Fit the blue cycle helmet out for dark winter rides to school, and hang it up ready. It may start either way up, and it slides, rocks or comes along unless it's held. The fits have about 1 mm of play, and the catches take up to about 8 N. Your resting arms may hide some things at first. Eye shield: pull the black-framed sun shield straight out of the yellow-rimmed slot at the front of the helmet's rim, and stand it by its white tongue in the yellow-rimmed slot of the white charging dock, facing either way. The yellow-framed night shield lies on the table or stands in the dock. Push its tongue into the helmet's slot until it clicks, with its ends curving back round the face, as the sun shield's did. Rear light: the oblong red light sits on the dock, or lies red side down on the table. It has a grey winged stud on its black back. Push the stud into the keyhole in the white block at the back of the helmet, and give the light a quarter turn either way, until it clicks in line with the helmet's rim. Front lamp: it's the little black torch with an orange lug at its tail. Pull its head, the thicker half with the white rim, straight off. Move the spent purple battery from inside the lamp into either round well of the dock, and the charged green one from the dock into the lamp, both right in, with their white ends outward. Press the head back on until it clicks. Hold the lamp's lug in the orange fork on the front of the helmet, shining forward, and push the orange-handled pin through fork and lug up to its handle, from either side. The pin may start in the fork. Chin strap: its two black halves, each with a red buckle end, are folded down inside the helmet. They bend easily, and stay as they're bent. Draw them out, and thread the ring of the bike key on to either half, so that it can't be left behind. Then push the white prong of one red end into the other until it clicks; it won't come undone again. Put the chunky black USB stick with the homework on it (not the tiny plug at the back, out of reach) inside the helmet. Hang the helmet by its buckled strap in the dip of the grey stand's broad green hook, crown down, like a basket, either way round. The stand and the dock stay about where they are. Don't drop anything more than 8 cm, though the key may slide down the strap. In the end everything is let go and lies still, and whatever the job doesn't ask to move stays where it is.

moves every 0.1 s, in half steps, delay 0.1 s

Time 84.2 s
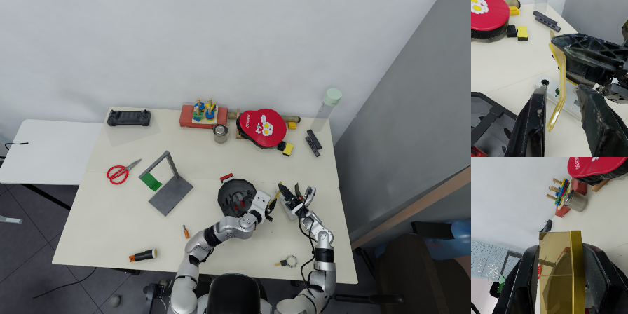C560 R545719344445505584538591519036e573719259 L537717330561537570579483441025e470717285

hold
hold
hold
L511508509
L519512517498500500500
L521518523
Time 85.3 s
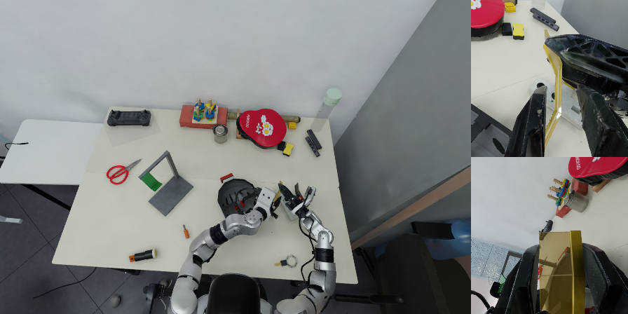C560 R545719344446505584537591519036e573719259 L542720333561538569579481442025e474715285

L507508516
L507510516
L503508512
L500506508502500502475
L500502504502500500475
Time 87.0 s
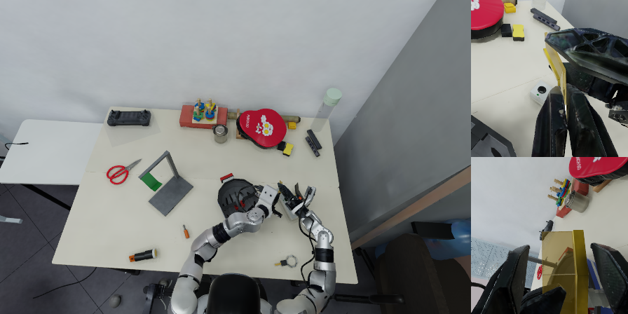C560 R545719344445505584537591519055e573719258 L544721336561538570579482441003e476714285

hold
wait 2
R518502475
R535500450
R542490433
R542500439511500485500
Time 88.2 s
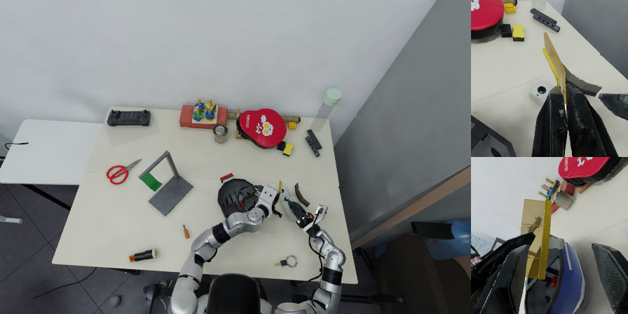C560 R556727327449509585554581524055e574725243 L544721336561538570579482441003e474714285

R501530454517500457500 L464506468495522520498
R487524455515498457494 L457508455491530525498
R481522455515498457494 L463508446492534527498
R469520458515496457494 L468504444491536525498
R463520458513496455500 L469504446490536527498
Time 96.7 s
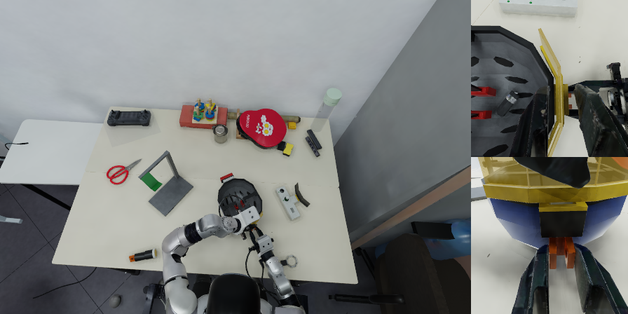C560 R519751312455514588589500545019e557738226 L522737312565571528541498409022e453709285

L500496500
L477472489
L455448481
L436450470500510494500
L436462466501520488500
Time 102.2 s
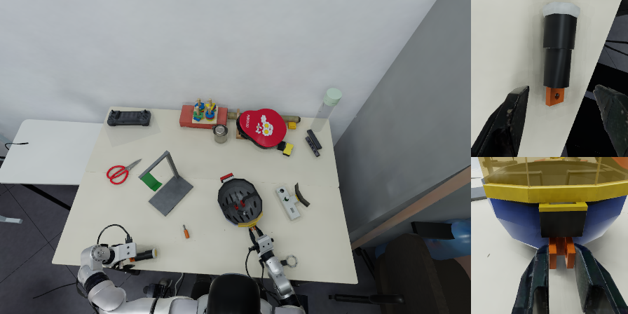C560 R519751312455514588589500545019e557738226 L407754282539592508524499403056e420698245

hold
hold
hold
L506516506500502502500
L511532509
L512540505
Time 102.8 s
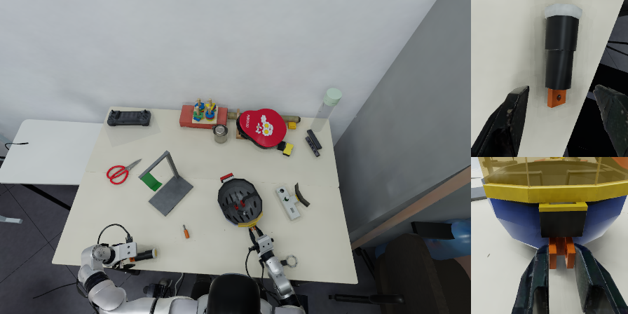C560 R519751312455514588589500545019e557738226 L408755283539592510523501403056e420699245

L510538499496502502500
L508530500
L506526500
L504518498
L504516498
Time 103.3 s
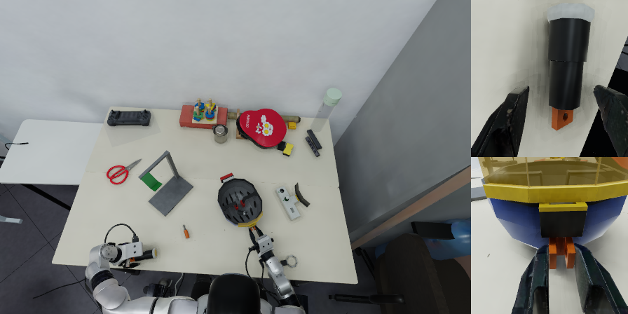C560 R519751312455514588589500545019e557738226 L410761284538592509522500403056e420702246

L504518498
L506520498
L508522498
L506516498498502502460
L504510498498502502460
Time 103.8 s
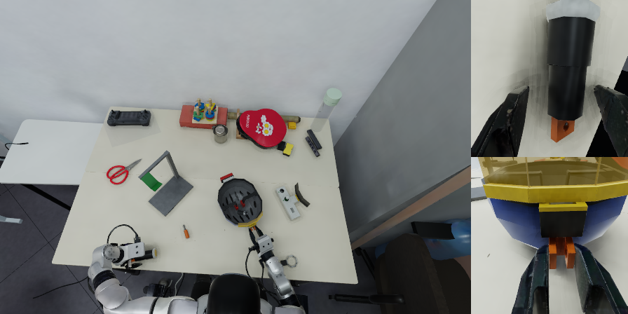C560 R519751312455514588589500545019e557738226 L411764284538592509523500403042e420703246

L502506498498502500473
L500504496498500500488
L500504496498500502488
L500504496498500502488
L500504496
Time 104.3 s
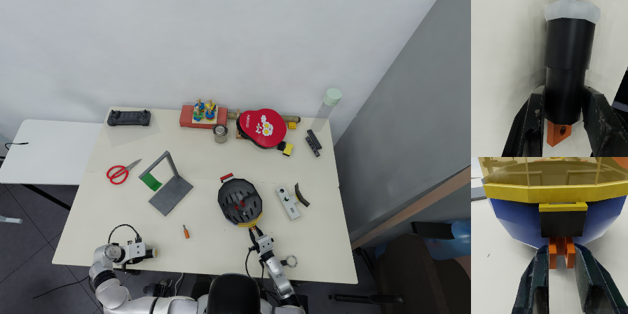C560 R519751312455514588589500545019e557738226 L411764285537592509522500403028e420703246

L500504496
L500502496
hold
hold
L500478498
L500452498
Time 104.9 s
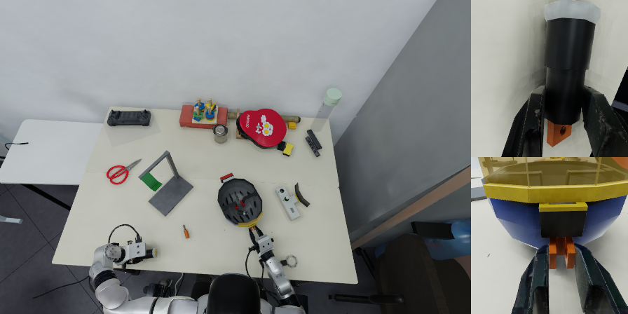C560 R519751312455514588589500545019e557738226 L410764284536593507522499402028e420702246

L531450516503508490490
L565456546513516481490
L579468549513522479490
L579468545511520481490
L579466545511520481490
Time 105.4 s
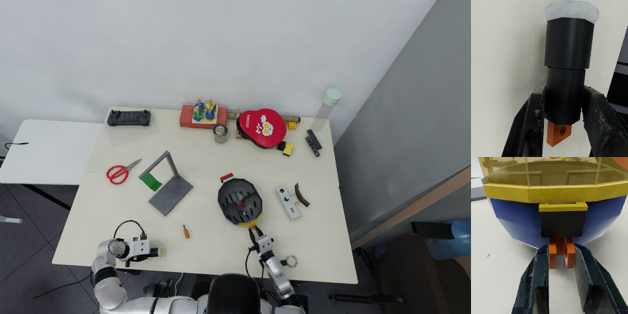C560 R519751312455514588589500545019e557738226 L421758287545589504512498401028e420698246

L579466545511520481490
L579466543511518481490
L579466539511516483490
L578468535509516485490
L579464539511516485490
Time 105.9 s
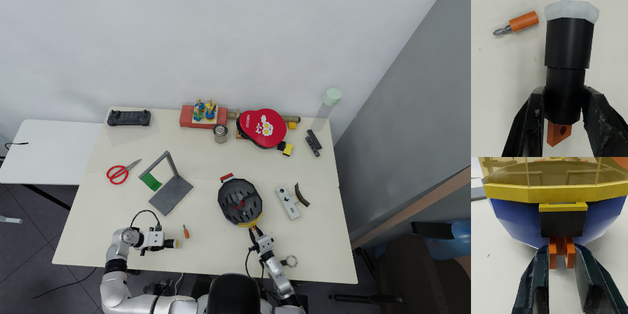C560 R519751312455514588589500545019e557738226 L437752296555583502499503400028e421700249

L578464537511514485490
L576464535511514487490
L576462535511512487490
L576460535513512487490
L576460533513512487490e508500528
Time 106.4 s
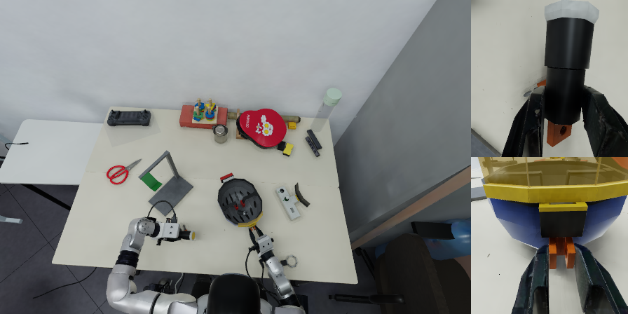C560 R519751312455514588589500545019e557738226 L454746303563578502491510401028e422702254

R500500500500500500522 L576458533513512489490e510500529
R500500500500500500522 L578458531513510489490
R500500500500500500514 L580458529513508487490
R507498486 L578458531515508489490
R514496471 L578456533517508491490
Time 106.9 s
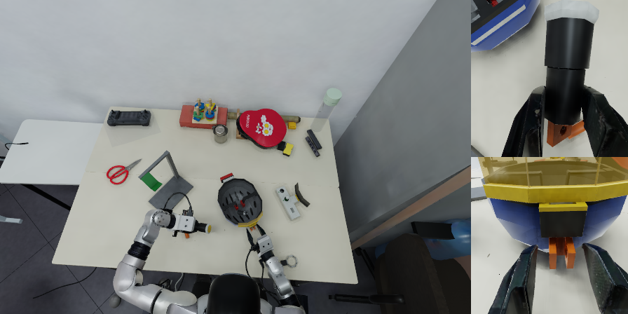C560 R520752311456515588589500545039e558737224 L470739309568573503485518403028e425704261

R520490463 L576456533517506491490
R528470472496494498500 L576456533518506493490
R537454484490488495500 L576456531518506493490
R543448489484484493500 L576454531520508493490
R542448501480484495508 L578456529520508495490
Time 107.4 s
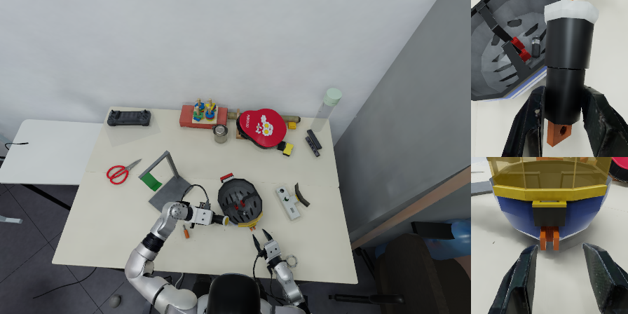C560 R527746306451521585587499550039e565732222 L486733316572569506481528406028e431707270

R541446512480484495508 L578456529520508495490
R539444520480484495500 L578458531520506495490
R540446524480484495508 L578460531522508495490
R540446528478484497508 L578462531522508497490
R542448529478486497500 L578462531524510497490
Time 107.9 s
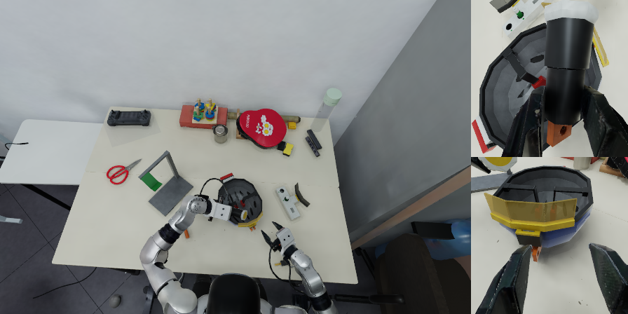C560 R534733310441535573578502563054e577722232 L504728321574567509476538411028e441707279

R544448531476488497508 L580464529524510497490
R542446531478488497507 L582464527524512497490
R540448530478488497500 L576466525524514497490
R531466520484494499500 L553468519518510497490
R529474512486498499500 L545472515516510497490
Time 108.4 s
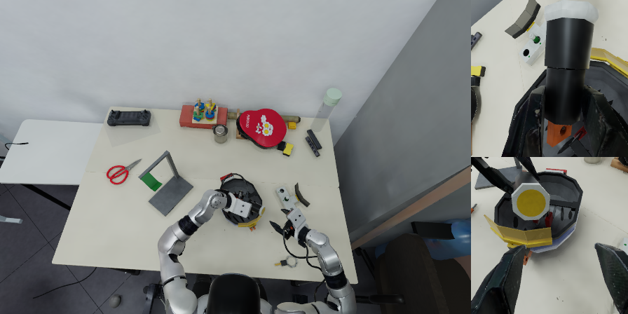C560 R540722316435547559570508571060e582710246 L519726326574566511470547417028e452706286

R524472507488498499500 L545472513516510497490
R524466507492498496500 L549470511518512497490
R520470505492498498500 L539470510516510497490
R518474507494500500500 L535470508514510495490
R519474509496500500500 L532470506512510495490
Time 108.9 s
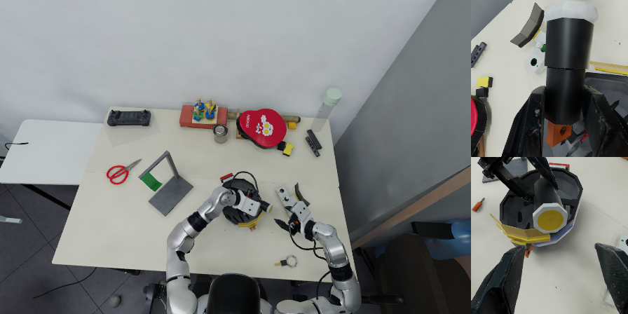C560 R543718316433553552567513574060e583703250 L526726328574567511465551422028e459705288

R518478507498502498500 L530470504512508495490
R521476509498502498500 L528470502512508495490
R519476509 L528470502512508495490
R519476509500502498500 L530468502512508495490
R516480507 L524468501512508495490
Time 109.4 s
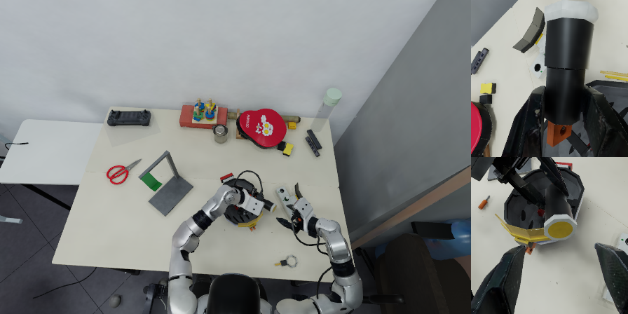C560 R544716316432556548565515575060e583700252 L529726330574566510463553424028e462704289

R514482507 L518468501510506495490
R512486507502506502500 L514468499510506493490
R513484509504506502500 L514468497508506494490
R511484509504506502500 L516468495508506494490
R511484509504506502500 L514470497508504494490
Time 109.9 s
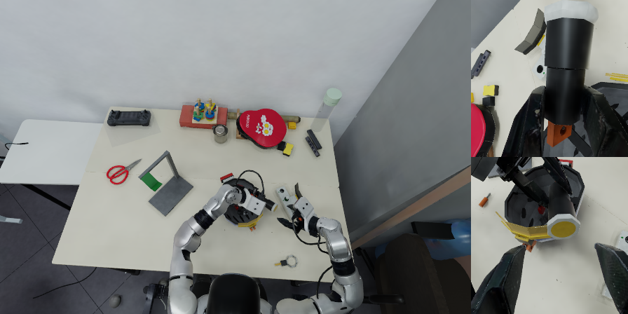C560 R544715316433557547565515574060e583699253 L530725330574566511462555425028e463704289

R508484507504504500500 L512474497506504496490
R506488504 L510482497504502496490
R502494502 L504490498
L502496498
hold
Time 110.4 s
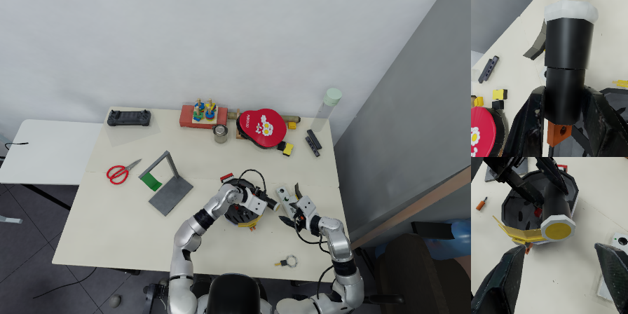C560 R546713317433556549566514573060e583699253 L532722330576564511462558428028e464703289

hold
hold
R489510509504498502500
R479516515504498504500
R477520517506498502500
R481520515504498500500
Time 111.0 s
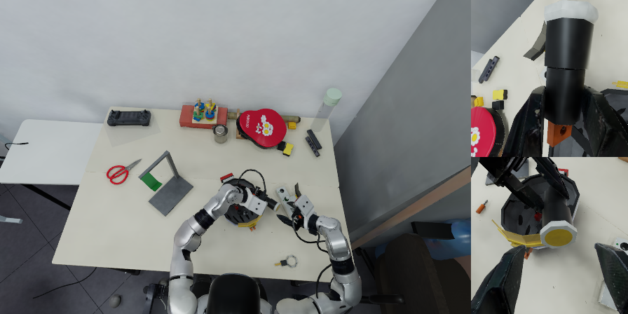C560 R543715319432554550566514574060e582701254 L531722330576564511462558427028e464703289

R483516511
R487514509502498500500
R488510507
R487510509
R487510509
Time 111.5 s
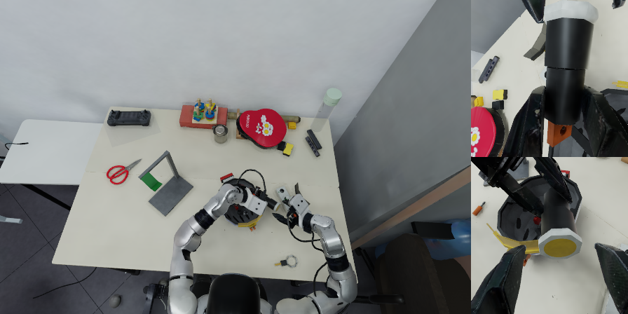C560 R540718321431553550565513575060e581703256 L531722330576564511462558427028e464703289

R487510509
R492508504500500500463
R496506502500500500463
R498504500500498498478
R498504500500498500489
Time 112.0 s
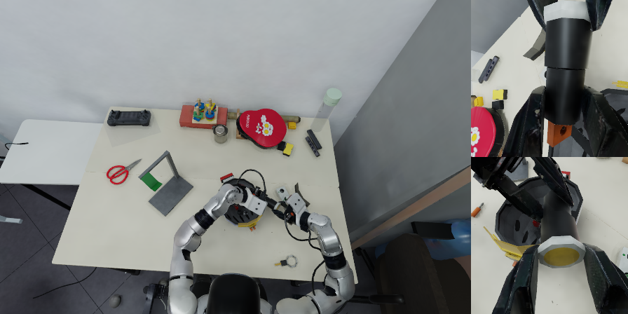C560 R539719322431552551565513575036e580704257 L531722330576564511463557427028e464703289

R498504500500498500489
R498502500500500500489
hold
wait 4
R507500492
R517496485
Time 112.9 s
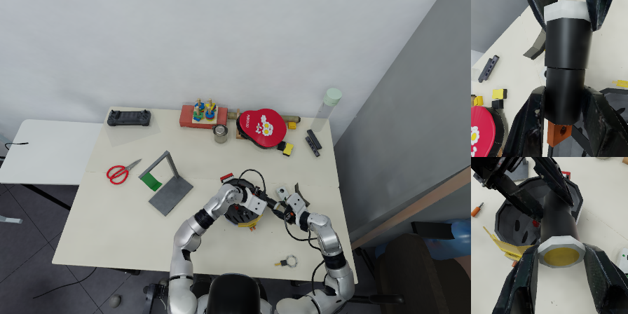C560 R539719322431552550565512575036e581704256 L531722330576564511462557427028e464703289

R527494478
R531492478 L496500504
R529492480 L495500508
R519488485 L498500504
R515488489
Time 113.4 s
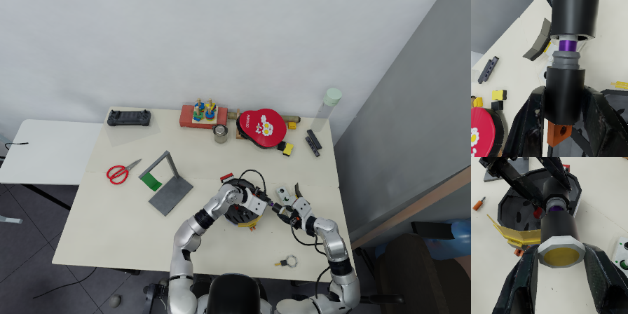C560 R544719318432553550565513575036e583703252 L531722330576564511463557427028e464703289

R513488491
R511486491
R513486491
R511486491
R506486496
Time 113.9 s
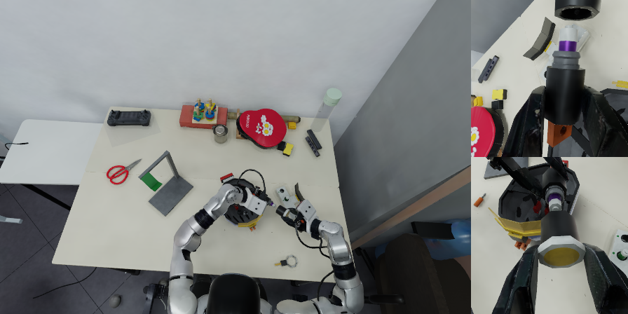C560 R547718316432554550565513575036e584701249 L531722330576564511463557427028e464703289

R502488498
R500490500
R502492500
R502492500
R502492500
R502494500
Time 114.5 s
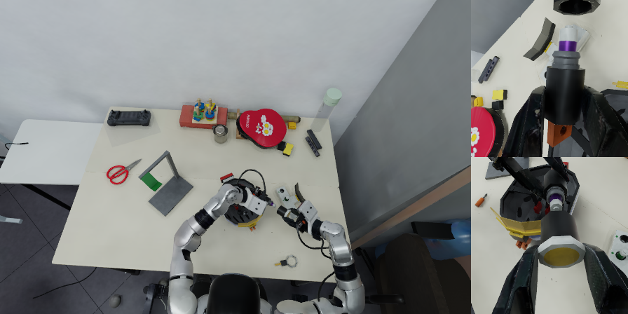C560 R547717315432553550565513575036e584701248 L531722330576564511463557427028e464703289

hold
hold
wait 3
R500530496504504500490
R497558490510510501490
R493566486514512503490
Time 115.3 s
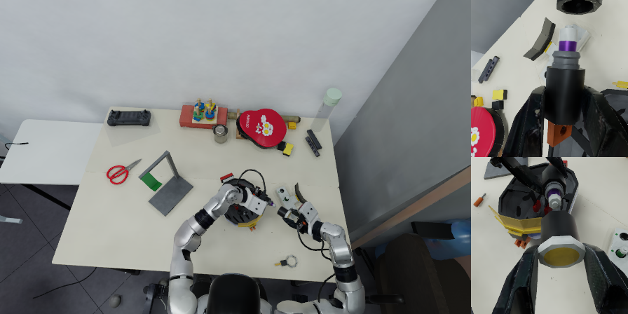C560 R548724314433552552567514573036e584704245 L531722330576564511463557427028e463703289

R491558491520512501490 L494498496498494494490
R494558494522512499490 L486498493495488486490
R496560492520512499490 L485496489493486480490
R496562492518512499490 L487492487493484476490
R493568488516512499490 L487488487492484474490
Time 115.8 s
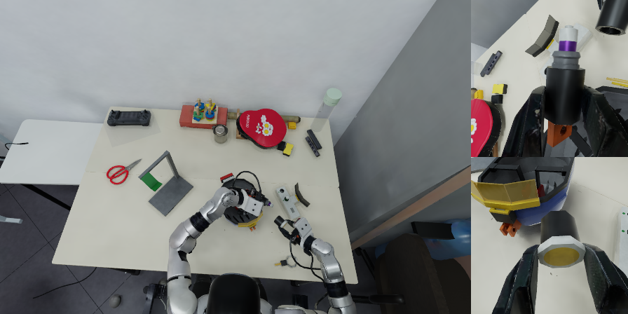C560 R547739311438544565575508566036e581716234 L529722329580558516473558423028e458707287

R491570487516510499490 L485488489493484476490
R491570487514510499490 L487488489493484476490
R491566487514508499490 L487490491493486478490
R491560487510506499490 L487490491493488482490
R489550487508506500490 L490492493495490484490
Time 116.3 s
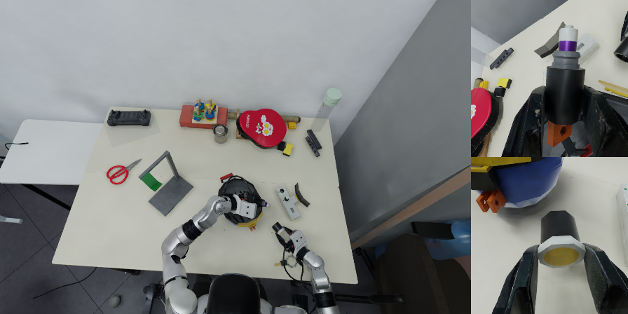C560 R547753308444537575581503559036e575725227 L525721327585546523491557418028e452712284

R489536489506502500490 L494494494495492488490
R487530491 L490494493495488486490
R488526493 L486494493493486482490
R486526495 L483496491493486482490
R486520495 L488494493495490484490
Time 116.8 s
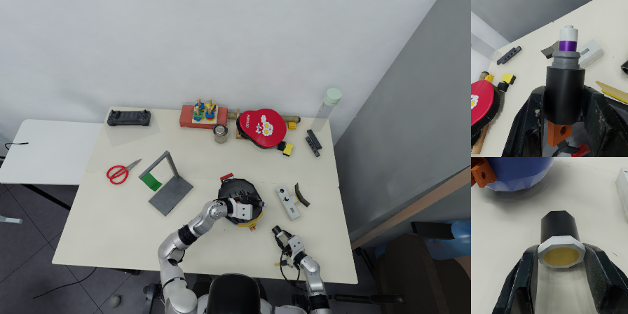C560 R548760308447535577582500557036e571728225 L523720326587538530505555416028e449716281

R486512495498496502523 L488494493495490484490
R486506493498496502523 L486494493495488484490
R484502495500496502515 L483494491493486482490
R486502495 L485494491495488484490
R486504495 L492496495495492488490
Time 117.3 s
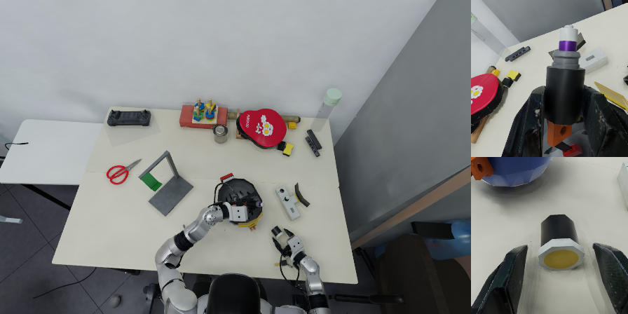C560 R548761308447535577582500557057e571729225 L520719325588530537518551416028e446720278

R484504493 L496498496498496494490
R488502495 L498502498
R492500496 L498504496
R496500498 L498504496
L498504496
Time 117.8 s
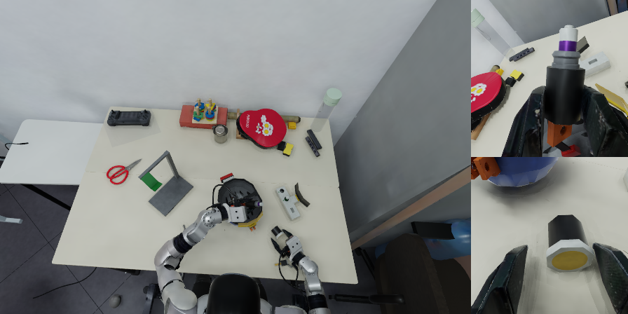C560 R546761307445534576581501558057e571729225 L520719324588528538521550416028e446721277

L498504498
hold
hold
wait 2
R511494485
R522488469
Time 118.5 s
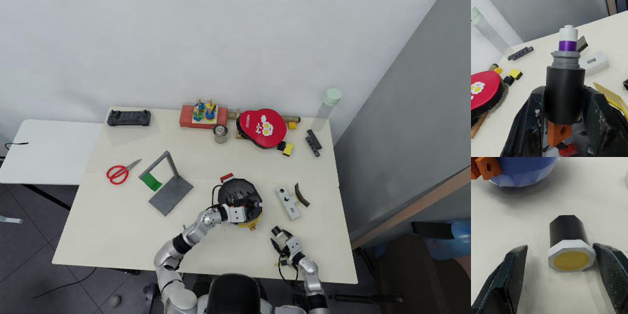C560 R546762306445535576581501558057e571728225 L519719324588528538521549415028e445721276

R507444488503494512500
R485404517505488524500
R470386532504484534492
R466386530500484536492
R466386528498486538487
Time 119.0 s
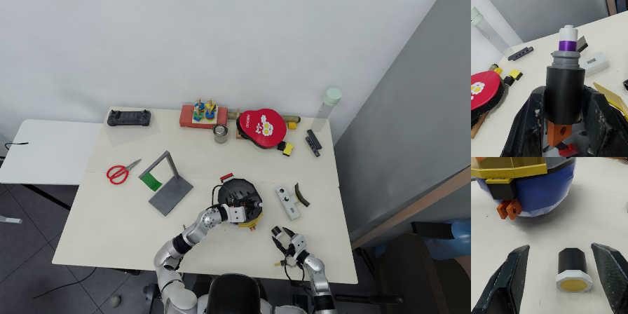C560 R543744308434524571575512565050e575725227 L519719324588528538521549415028e445721276

R464388528498486538491
R462390528496486538487
R460392529494486538491
R462392530496488532494
R464392532498490526500
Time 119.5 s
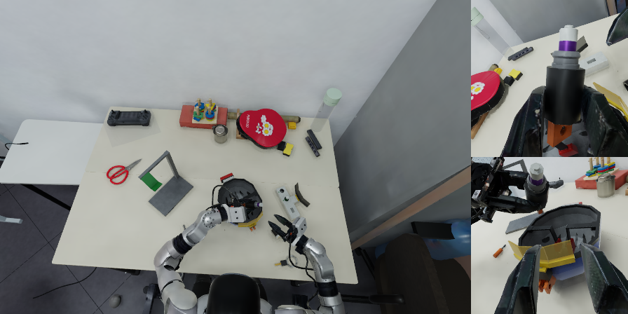C560 R533720315422505563561531573033e577722237 L519719324588528538521549415028e445721276

R481432521499494514500
R498472508496500506500
R508494504
R506492504
R504492504
